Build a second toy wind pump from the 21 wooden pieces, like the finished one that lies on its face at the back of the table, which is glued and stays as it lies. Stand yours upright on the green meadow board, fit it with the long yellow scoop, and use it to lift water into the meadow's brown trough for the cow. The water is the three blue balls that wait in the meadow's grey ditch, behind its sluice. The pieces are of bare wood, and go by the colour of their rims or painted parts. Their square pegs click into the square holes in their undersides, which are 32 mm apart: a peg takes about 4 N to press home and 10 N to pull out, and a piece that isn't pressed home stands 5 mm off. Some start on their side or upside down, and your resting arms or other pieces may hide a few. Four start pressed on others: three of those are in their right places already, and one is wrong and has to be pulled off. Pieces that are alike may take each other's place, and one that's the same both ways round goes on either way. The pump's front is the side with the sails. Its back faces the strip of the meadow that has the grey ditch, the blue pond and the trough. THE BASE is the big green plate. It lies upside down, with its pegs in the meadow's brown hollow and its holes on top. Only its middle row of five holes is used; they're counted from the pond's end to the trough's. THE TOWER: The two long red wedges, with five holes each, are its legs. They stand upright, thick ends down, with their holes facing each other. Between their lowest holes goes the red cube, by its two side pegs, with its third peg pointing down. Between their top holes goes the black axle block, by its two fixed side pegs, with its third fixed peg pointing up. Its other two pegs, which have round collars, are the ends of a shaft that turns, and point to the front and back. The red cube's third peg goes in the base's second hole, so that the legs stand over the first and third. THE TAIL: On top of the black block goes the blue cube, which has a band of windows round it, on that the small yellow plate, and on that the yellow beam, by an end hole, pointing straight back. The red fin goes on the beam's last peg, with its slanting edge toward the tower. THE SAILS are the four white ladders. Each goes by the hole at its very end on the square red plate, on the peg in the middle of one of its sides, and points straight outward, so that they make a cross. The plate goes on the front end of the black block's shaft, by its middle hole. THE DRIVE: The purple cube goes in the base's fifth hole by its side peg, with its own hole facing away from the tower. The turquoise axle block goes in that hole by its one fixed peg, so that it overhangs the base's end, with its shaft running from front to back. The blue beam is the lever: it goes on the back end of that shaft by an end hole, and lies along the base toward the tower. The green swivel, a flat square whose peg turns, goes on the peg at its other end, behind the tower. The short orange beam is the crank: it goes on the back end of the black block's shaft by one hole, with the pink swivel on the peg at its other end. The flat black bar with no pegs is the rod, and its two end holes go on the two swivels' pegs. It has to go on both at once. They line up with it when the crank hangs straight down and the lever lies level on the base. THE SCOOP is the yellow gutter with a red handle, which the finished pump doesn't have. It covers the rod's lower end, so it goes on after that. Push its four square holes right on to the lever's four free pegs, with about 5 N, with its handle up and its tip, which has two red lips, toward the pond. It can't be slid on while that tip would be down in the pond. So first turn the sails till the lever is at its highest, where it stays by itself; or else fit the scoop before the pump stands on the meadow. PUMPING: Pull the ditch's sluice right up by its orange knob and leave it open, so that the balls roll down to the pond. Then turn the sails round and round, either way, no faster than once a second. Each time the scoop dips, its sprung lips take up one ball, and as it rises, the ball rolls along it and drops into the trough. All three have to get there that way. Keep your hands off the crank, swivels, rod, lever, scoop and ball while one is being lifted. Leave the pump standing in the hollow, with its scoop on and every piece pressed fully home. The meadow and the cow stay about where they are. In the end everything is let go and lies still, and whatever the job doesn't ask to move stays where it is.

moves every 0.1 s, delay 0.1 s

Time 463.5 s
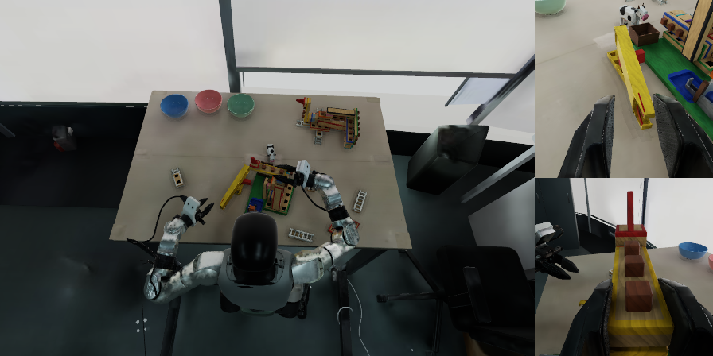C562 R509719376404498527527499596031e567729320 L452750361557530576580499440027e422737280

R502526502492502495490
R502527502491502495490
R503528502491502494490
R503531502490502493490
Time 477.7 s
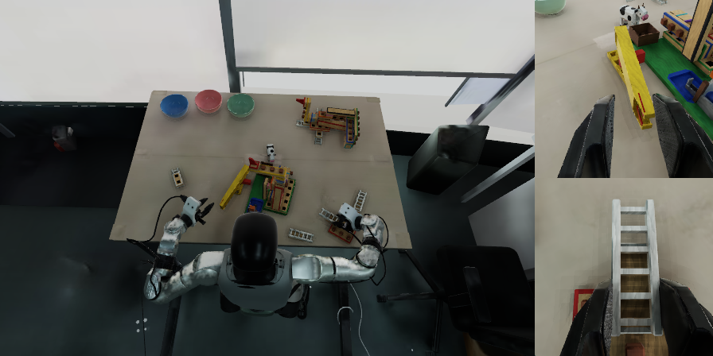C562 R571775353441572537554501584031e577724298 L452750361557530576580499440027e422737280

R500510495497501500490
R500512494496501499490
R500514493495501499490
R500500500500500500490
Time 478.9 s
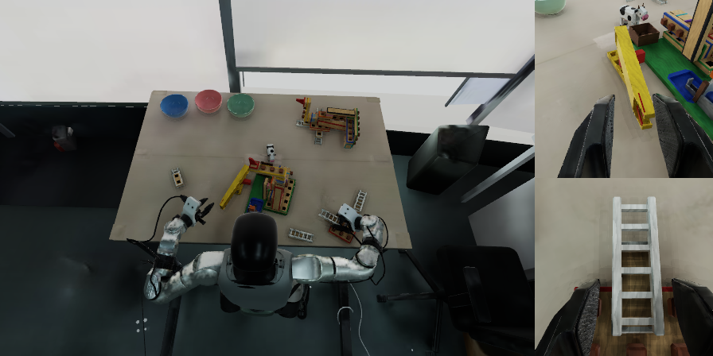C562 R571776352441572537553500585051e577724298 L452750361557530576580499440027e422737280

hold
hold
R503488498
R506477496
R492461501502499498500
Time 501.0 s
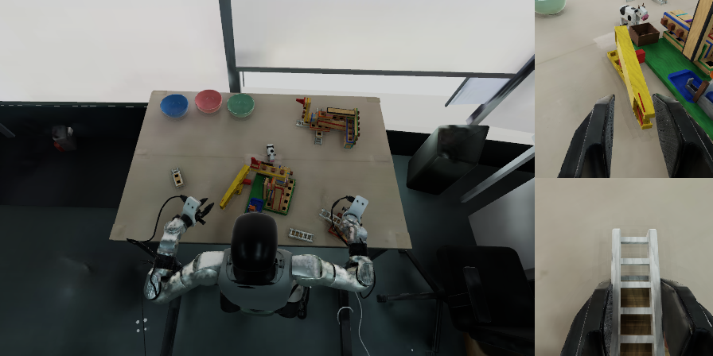C562 R592772362539570560584499446031e575732290 L452750361557530576580499440027e422737280

R500500501
R500501500
R500502500
R500503499
R499504499
R499504499
R499505498
R500504498
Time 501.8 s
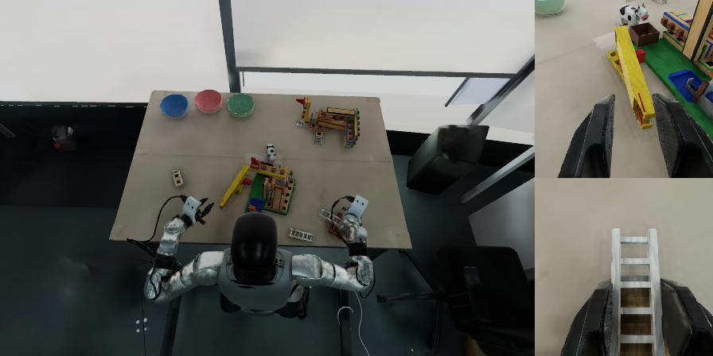C562 R592772362539570560584499446031e575732290 L452750361557530576580499440027e422737280

R499504498
R499504498
R498505498
R498505499
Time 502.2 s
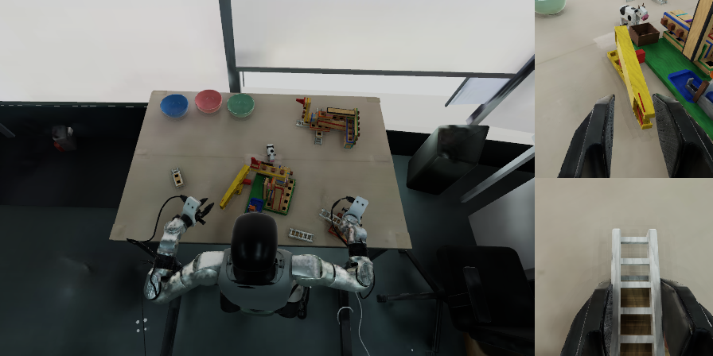C562 R592773361540570559584499445031e575733290 L452750361557530576580499440027e422737280

R498505499
R498507498
R498506498
R498506498
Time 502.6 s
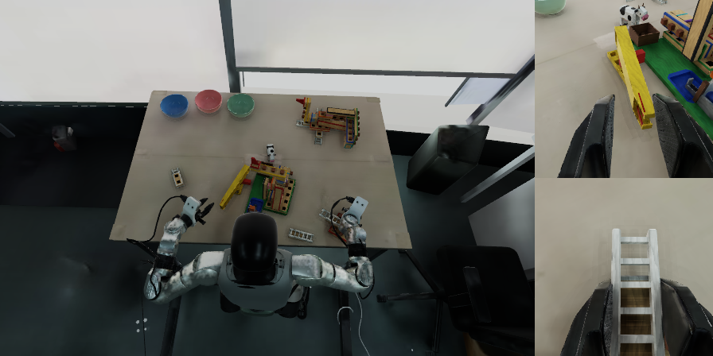C562 R592774361540569560584499446031e575733290 L452750361557530576580499440027e422737280

R499504498
R499504498
R499503499
R499503499
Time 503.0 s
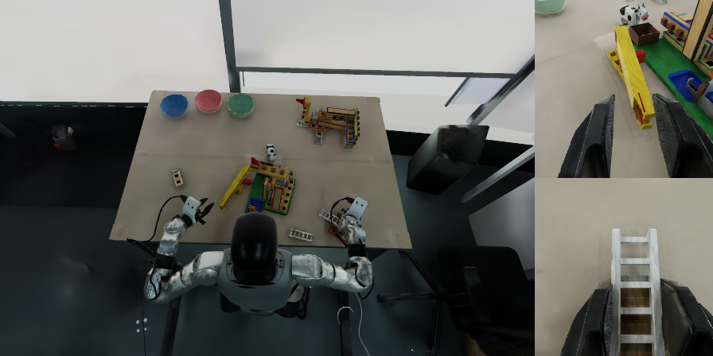C562 R592774361540570560584499446031e575733290 L452750361557530576580499440027e422737280

R499502499
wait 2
R500501499500500501490
R500502499500501501490
R500504498
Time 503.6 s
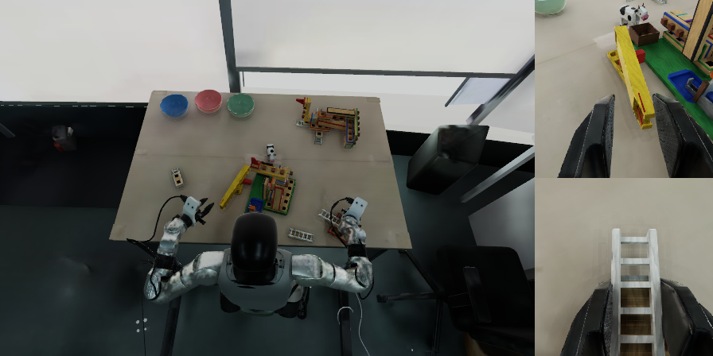C562 R592775361540570560584499446031e575733289 L452750361557530576580499440027e422737280

R500506497
R499508496498500501490
R498510495497500501490
R498509496497500501490
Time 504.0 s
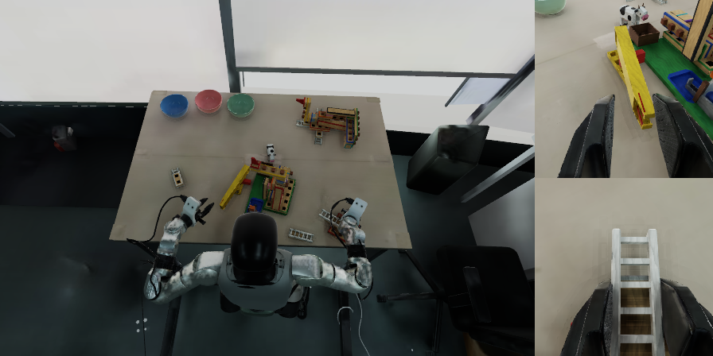C562 R592775361540569560583499445031e574734289 L452750361557530576580499440027e422737280

R498511495496500502490
R498512494496500502490
R497512494496499502490
R500500500500500500490
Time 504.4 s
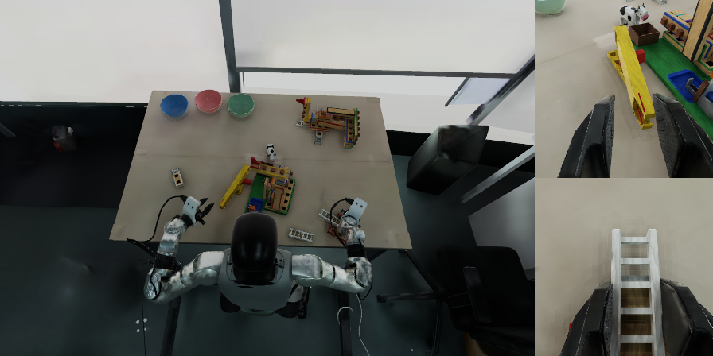C562 R592776361540570559583499445031e574734289 L452750361557530576580499440027e422737280

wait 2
R500502499
R500502499499500500523
R500502499499500500523
R500502499499500500519
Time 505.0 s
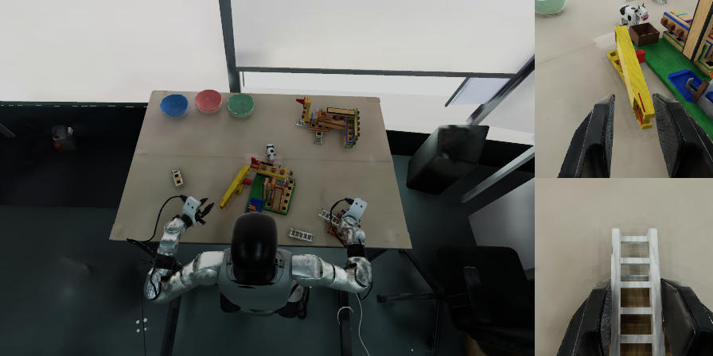C562 R592777360539571559584499445049e574734289 L452750361557530576580499440027e422737280

R501498501
R501498501
R501498501
R501498501
R498486497
R496474493
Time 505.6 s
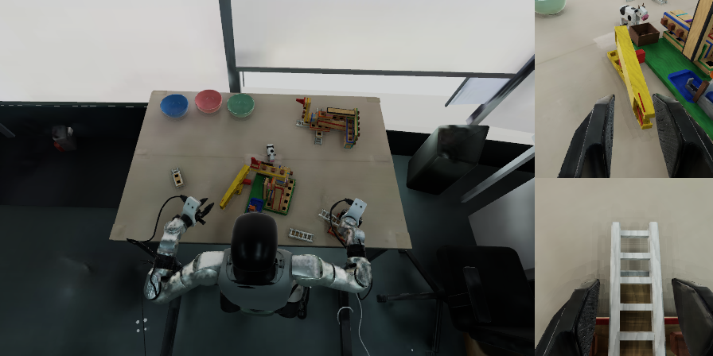C562 R592776360540570559584498445051e575733289 L452750361557530576580499440027e422737280

R484468496503493500500
R474467502505486500500
R469472509506481499500
R468478513506479499500
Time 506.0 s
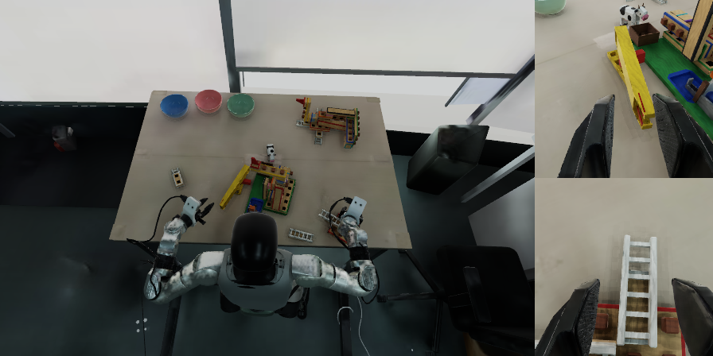C562 R586765360534567566590498456051e576729286 L452750361557530576580499440027e422737280

R470485513505478498500e500499502
R472487512505478497500e500499503
R472488510504478497500
R472490508503478497500
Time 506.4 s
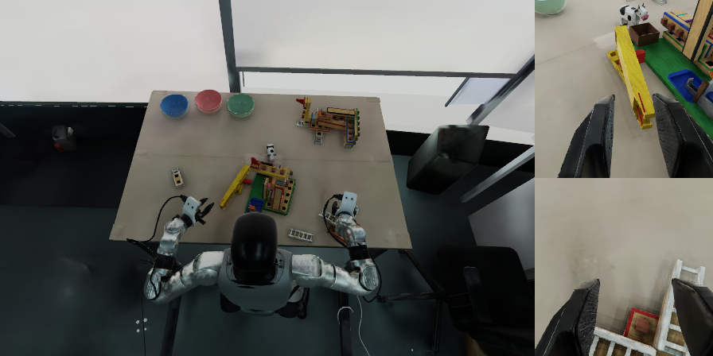C562 R576760365516562577598498481051e577727287 L452750361557530576580499440027e422737280

R471491505503478497500
R470494503502478497500
R470495500501478497500
R470495498500478497500
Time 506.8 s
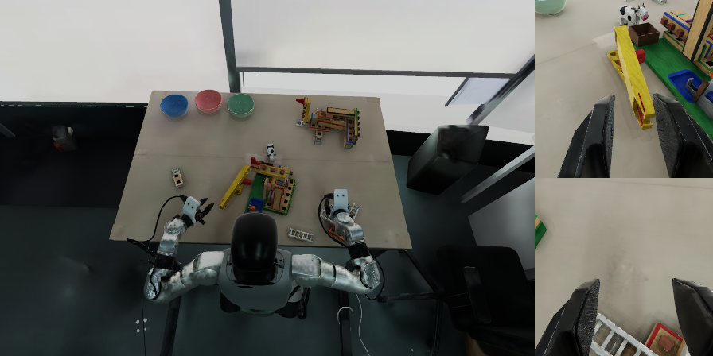C562 R565756368497559580600494508051e578724288 L452750361557530576580499440027e422737280

R470496495500479497500
R471497493499479497500
R472498491499478497500
R473499489498478496500
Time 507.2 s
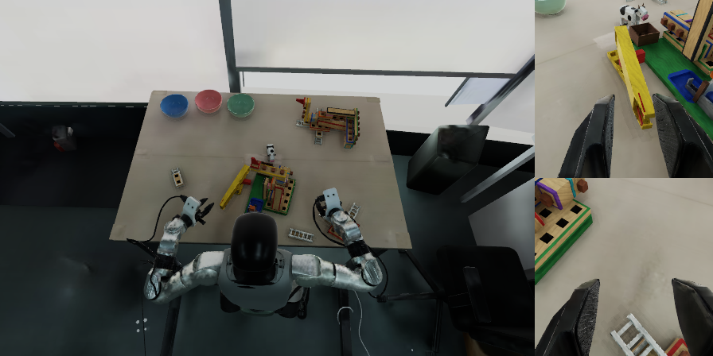C562 R555755366478561576594491534051e578721289 L452750361557530576580499440027e422737280

R475501487497478496500
R476503484496479496500
R478503482495479496500
R479503481495479495500
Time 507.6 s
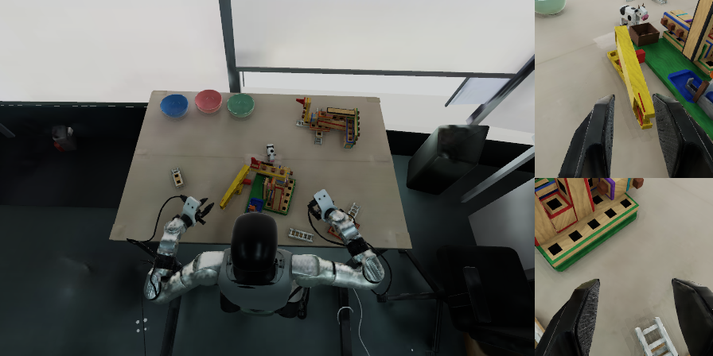C562 R546755361462565566581488558051e579717290 L452750361557530576580499440027e422737280

R482504479494480495500
R483505478493480495500
R486505476492480494500
R488506474492481494500
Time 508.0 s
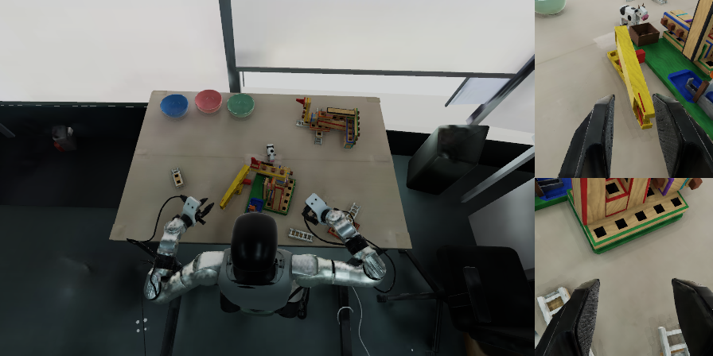C562 R540756354452573549563489577051e579712291 L452750361557530576580499440027e422737280

R491506473491481494500
R493506473491481494500
R494507473491481493500
R494510473491483493500
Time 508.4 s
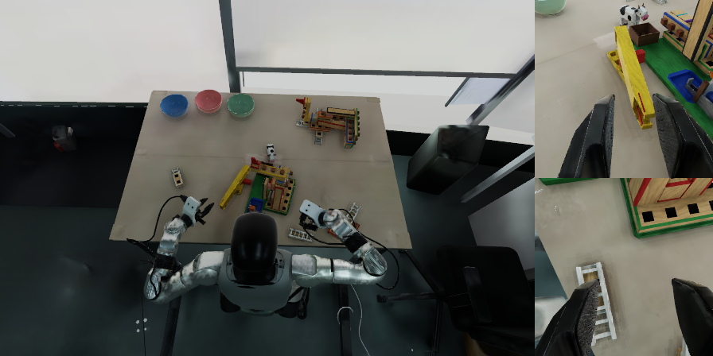C562 R536758345449581529542493591051e578707293 L452750361557530576580499440027e422737280

R496508481493489496500
R497512487495494498500
R498516492496497499500
R498517493497497499500
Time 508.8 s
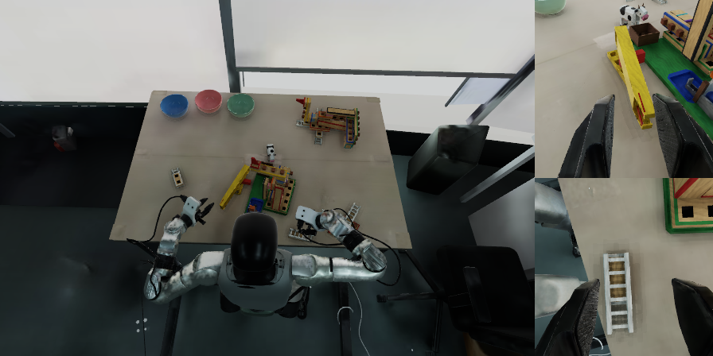C562 R534760341449584520530496595051e578706294 L452750361557530576580499440027e422737280

R500517492496499499500
R500515493496499498500
R499511495497499499500
R499511495497499499500
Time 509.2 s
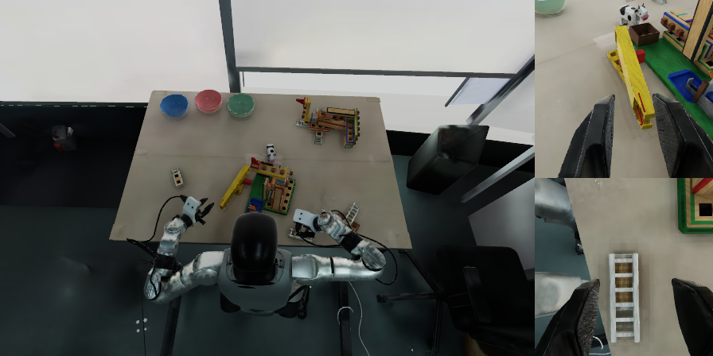C562 R533764339450585517527497596051e578710295 L452750361557530576580499440027e422737280

R500511495497499499500
R499510496
R500507497
R500504498
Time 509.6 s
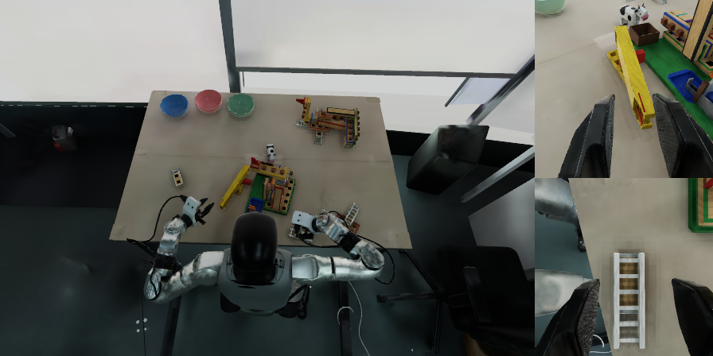C562 R533767338450586514526499597051e579712296 L452750361557530576580499440027e422737280

R500502498
R500502498
R500502498
R500502498
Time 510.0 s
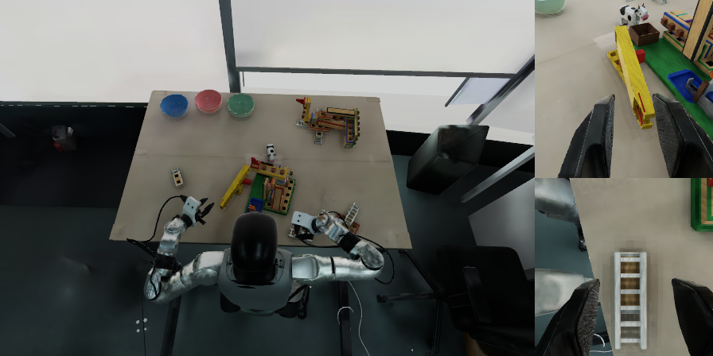C562 R533767338450586514526499596051e579713296 L452750361557530576580499440027e422737280

hold
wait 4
R497511501
R494523502500501499500
R494527503
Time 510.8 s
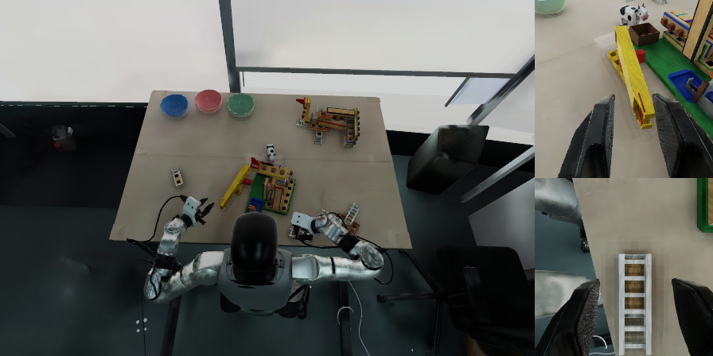C562 R531771338449585514526500597052e578716297 L452750361557530576580499440027e422737280

R498526501500501496500
R500520500500500497500
R499516501
R499508501
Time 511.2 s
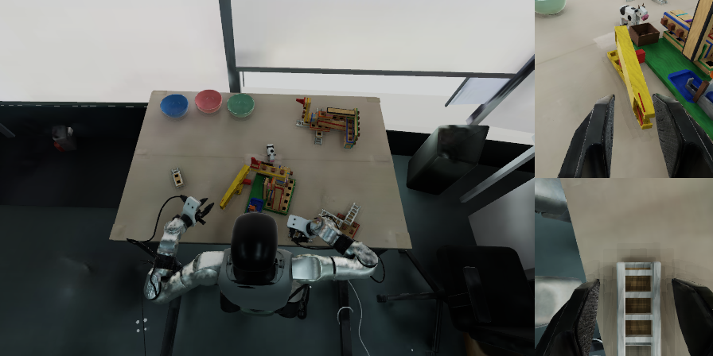C562 R530779338451586513527501596052e577723299 L452750361557530576580499440027e422737280

R499503501
R501500501500500499460
R500499501500500499460
R500499501500500499461
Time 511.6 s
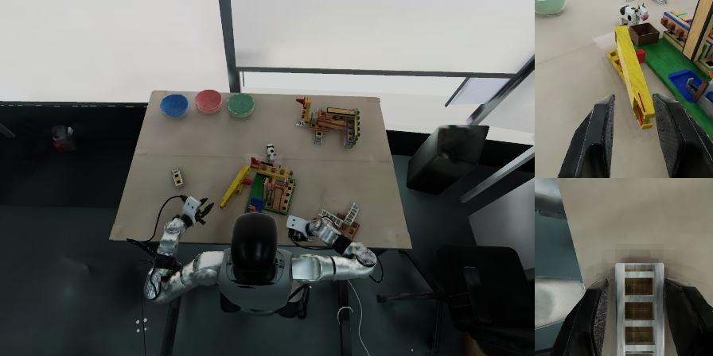C562 R530779339452586514527500596031e577724299 L452750361557530576580499440027e422737280

R499499500500500500470
R499500499500499500470
R499499500500499500470
R499494500
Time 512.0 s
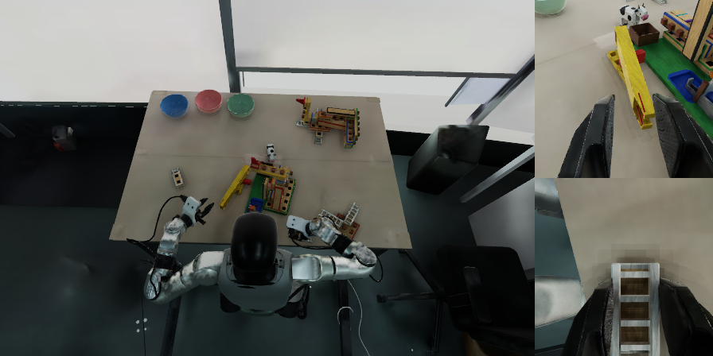C562 R530779339452587514527500596031e577724299 L452750361557530576580499440027e422737280

R500488500
R500480500
R500475501
R499482501
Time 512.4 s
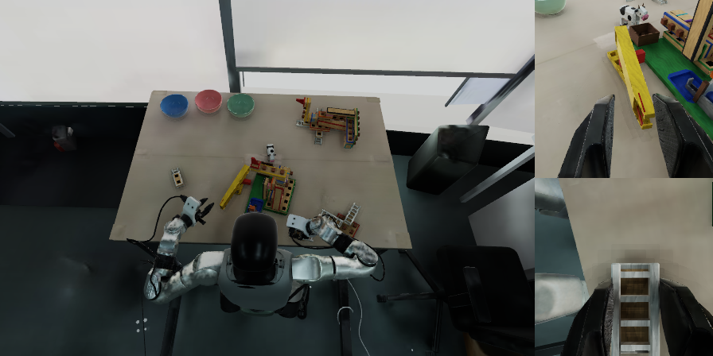C562 R530774339453587514526499596031e578721300 L452750361557530576580499440027e422737280

R499492501
R499498500
R500498501
hold
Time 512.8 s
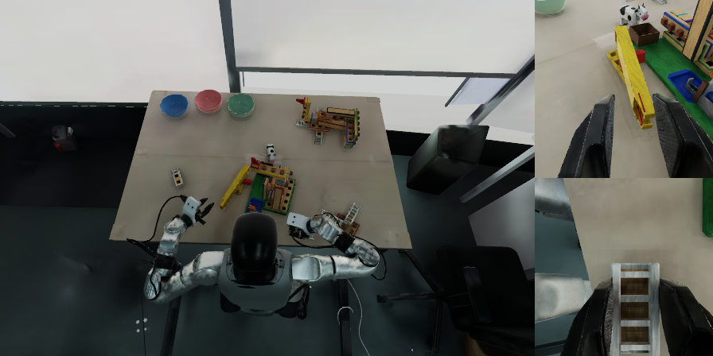C562 R529772339452587514526499597031e578720300 L452750361557530576580499440027e422737280

hold
hold
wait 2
R514490505499506503490
R528480510498511507490
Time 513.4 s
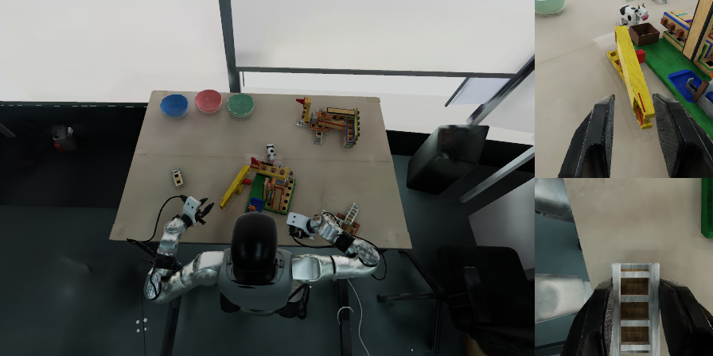C562 R531771338452587513528501596031e578717298 L452750361557530576580499440027e422737280

R535477512499513508490
R532478515502511509490
R533480516504510507490
R521483515505506505490
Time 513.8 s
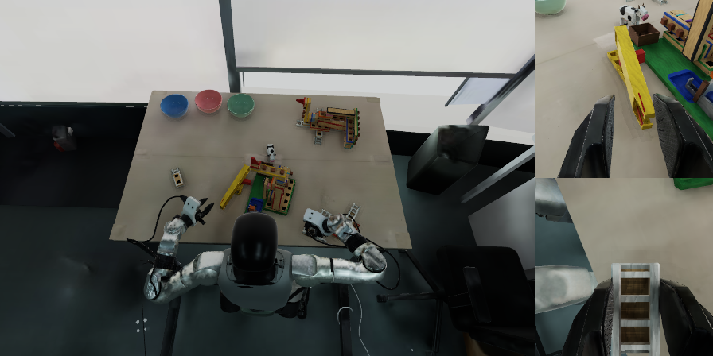C562 R546767338449584516544509590031e578708292 L452750361557530576580499440027e422737280

R522484513506504503490
R529486508505504502490
R542491503503507500490
R530491505504504498490
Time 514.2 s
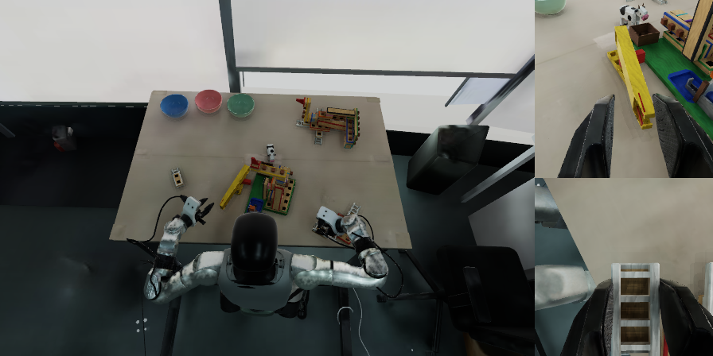C562 R555763340447582523549508587031e578707287 L452750361557530576580499440027e422737280

R530494500503503497490
R534496494502503496490
R543497492501505495490
R530497495501503496490
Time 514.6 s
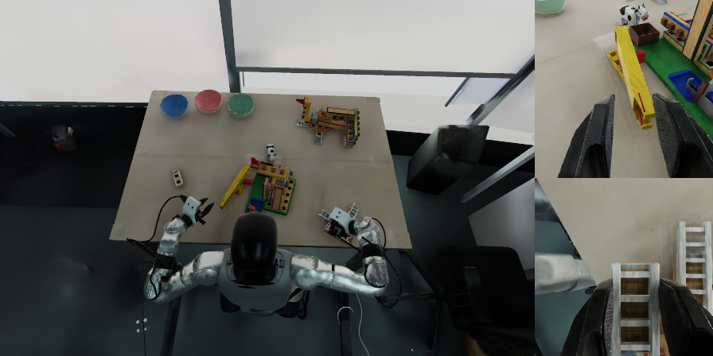C562 R566762338451583527553505584031e578709283 L452750361557530576580499440027e422737280

R530501494501502496490
R533506491501501495490
R537509489500502494490
R529509490499501495490
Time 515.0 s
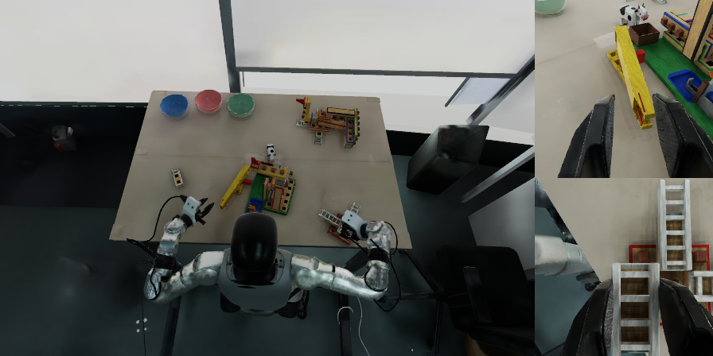C562 R577762336456585529555500583031e578711282 L452750361557530576580499440027e422737280

R521510498
R516512504
R514514504
R512514500497502499490
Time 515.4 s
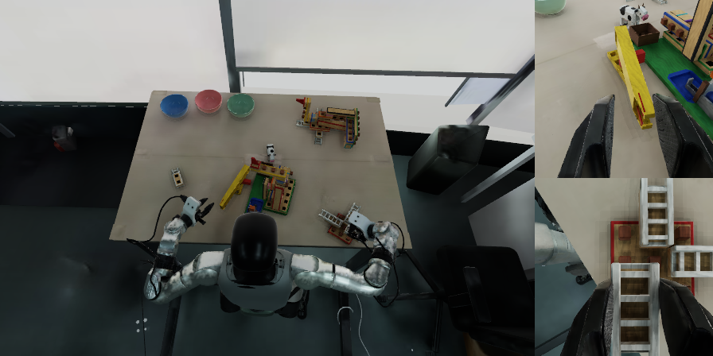C562 R582765338457585530555498584031e578714285 L452750361557530576580499440027e422737280

R510513497497502499490
R508511498497501499490
R507509500
R507509500
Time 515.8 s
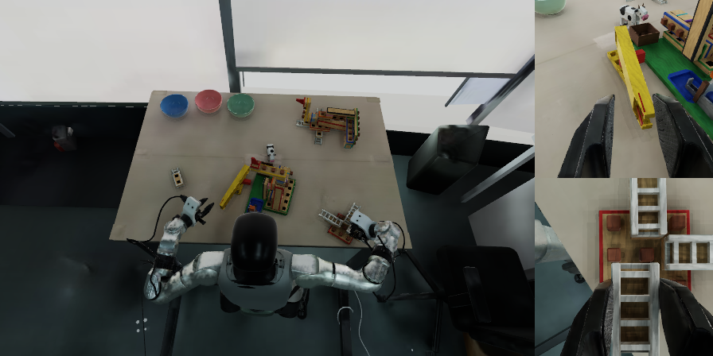C562 R585768339458586530555498583031e579717288 L452750361557530576580499440027e422737280

R508509499
R507507499
R505505497
R503503496e500495501
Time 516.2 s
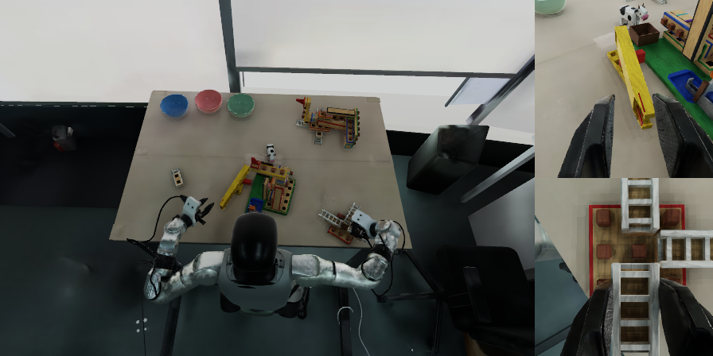C562 R586770340458586529556499583031e579719290 L452750361557530576580499440027e422737280

R501502497e500495501
R501501498
hold
hold
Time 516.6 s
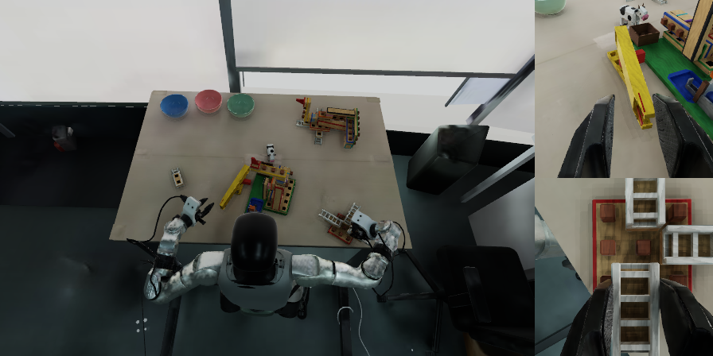C562 R586770339458586527555500583031e579718290 L452750361557530576580499440027e422737280

hold
hold
hold
R502503502
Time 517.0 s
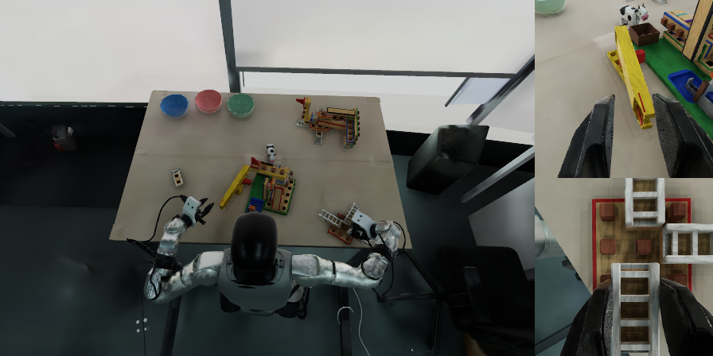C562 R586770339458586527555501583031e579718291 L452750361557530576580499440027e422737280

R503505503501500498490
R503505503
R502505501
R502505503
